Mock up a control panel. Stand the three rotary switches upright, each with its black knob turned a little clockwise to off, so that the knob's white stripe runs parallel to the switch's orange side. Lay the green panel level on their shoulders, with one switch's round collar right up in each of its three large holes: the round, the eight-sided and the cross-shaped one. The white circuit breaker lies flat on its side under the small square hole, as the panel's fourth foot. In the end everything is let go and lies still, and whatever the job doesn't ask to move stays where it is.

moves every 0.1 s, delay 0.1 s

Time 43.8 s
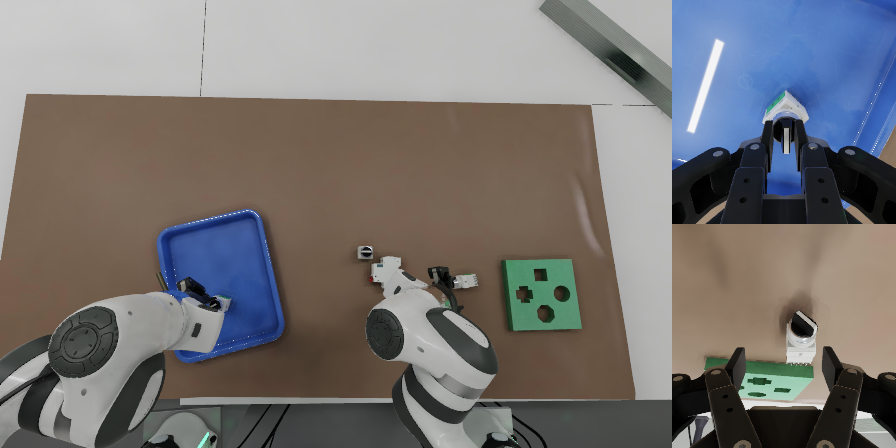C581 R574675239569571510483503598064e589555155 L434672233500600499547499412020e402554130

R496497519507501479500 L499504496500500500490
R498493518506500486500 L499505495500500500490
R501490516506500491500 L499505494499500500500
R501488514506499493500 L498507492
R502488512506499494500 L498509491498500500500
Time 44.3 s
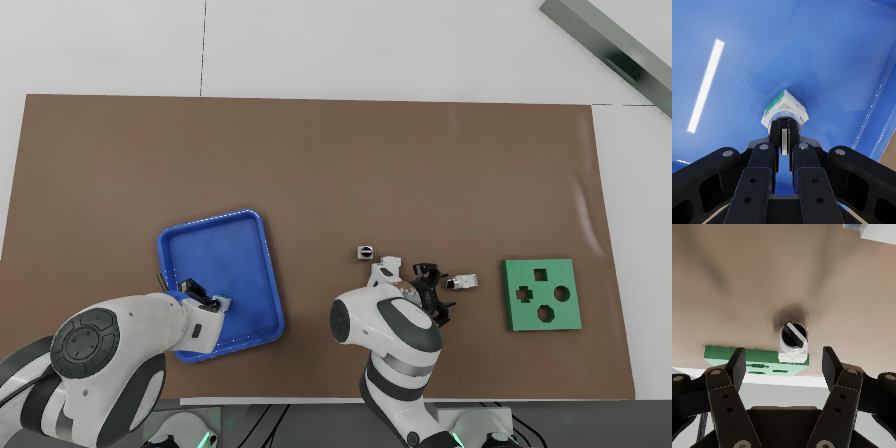C581 R573677241578562510484505599064e580559163 L434672233500600499547499412010e402554130

R502489511506499494500 L498509490497509500500
R501493509505499495500 L498510490497517500500
R499497506503499497500 L498510490497538500500
R499500503 L498510490497556500500
R500502502 L498510491497557500500
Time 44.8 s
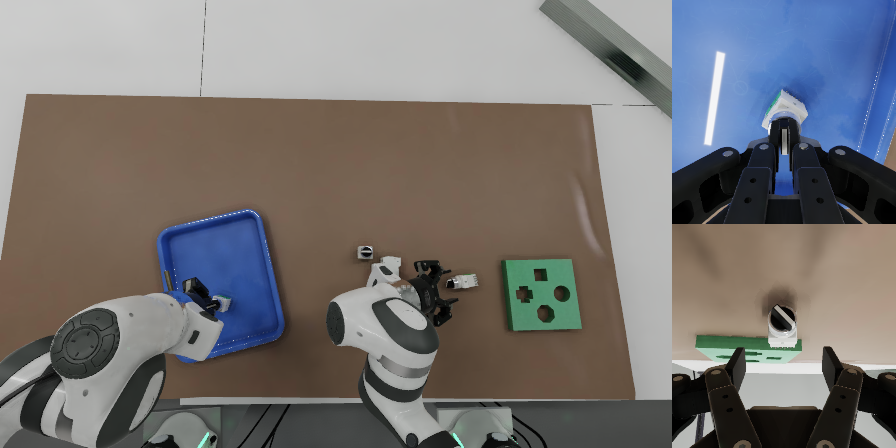C581 R573674243581557514483500599064e579560163 L434672233500600499515499401010e402554130

R501502501 L498510491497550499500
L499510491497532500500
L499510491498518500500
L499510492498509501500
L499510492498504501500
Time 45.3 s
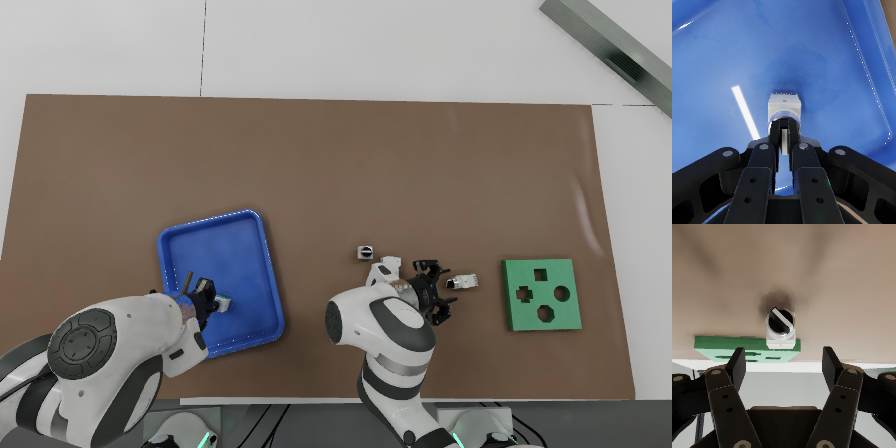C581 R573675243581557514483500599064e578560164 L433672232500600499472499404010e399554131

L499510492498502501500
L499510492
L499510492
L499510492
L499510492
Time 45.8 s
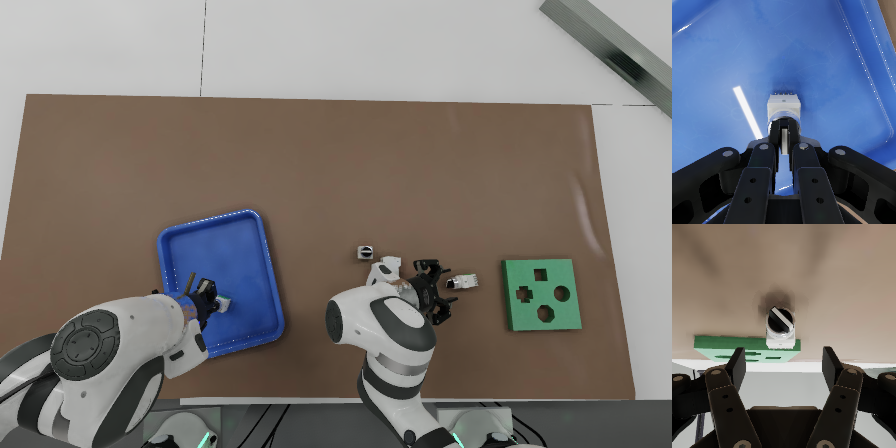C581 R574675244581557514483500599064e579560164 L434672232500600499470499405010e399554131

L499509492
L499509492
L499510492
L499510492
L499509492
L499509492
R502501499 L499509492
R505502499 L499509492
R511507500 L499509492
R517511500500499501500 L499509492
R524518502 L499509492
R529522503 L499509492
R530523503 L499509492
R529522503 L499509492
